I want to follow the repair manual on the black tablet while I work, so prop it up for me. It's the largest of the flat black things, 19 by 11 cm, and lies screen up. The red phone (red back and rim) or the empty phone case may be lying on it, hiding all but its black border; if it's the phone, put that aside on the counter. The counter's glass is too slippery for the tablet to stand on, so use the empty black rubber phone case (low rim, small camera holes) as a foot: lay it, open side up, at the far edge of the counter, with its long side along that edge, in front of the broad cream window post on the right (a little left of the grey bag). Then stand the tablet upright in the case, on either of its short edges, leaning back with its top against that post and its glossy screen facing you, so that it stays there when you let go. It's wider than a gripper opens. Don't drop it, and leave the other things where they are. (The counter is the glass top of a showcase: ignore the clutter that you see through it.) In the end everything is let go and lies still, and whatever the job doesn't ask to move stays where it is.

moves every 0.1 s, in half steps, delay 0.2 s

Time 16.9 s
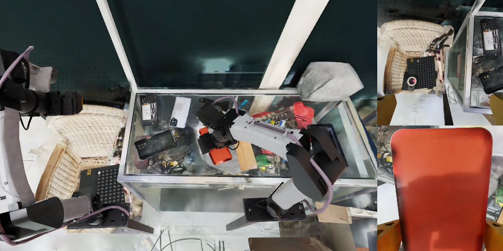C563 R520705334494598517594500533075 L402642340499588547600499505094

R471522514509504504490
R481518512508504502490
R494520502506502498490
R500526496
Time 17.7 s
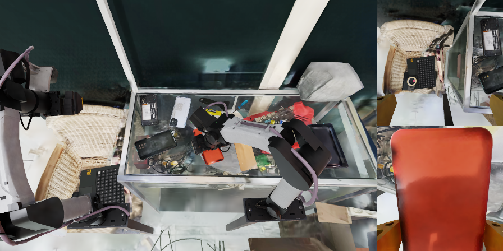C563 R514713337492598520595501531075 L402642340499588547600499505094

R501518497
R501512494
R502510492
R504510491
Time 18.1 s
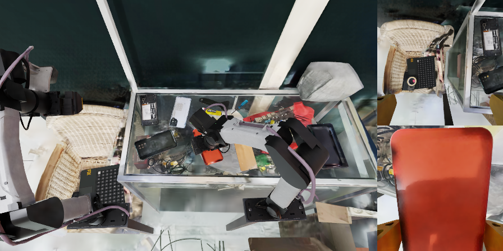C563 R514715337492597521595502531075 L402642340499588547600499505094

R504510491
R504510491
R504510491
R504510491
R504510491
R504510491
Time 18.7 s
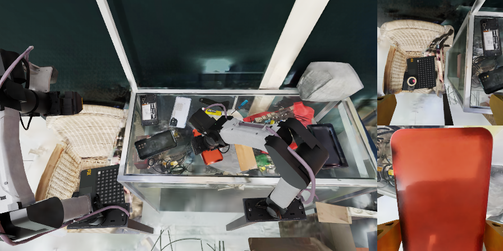C563 R514715337492597522595501531075 L402642340499588547600499505094

R504508491
R504508491
R504508491
R504508491
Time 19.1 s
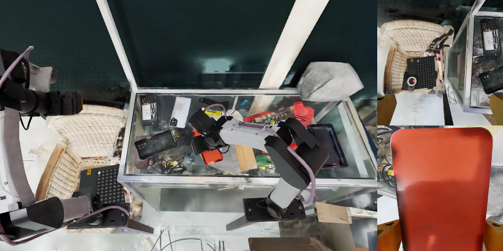C563 R514715337492597523595500531075 L402642340499588547600499505094

R504504491498502497508
R504498491
R504494491499500498514
R503490493499500498505
R503482493499500498506
R501472494
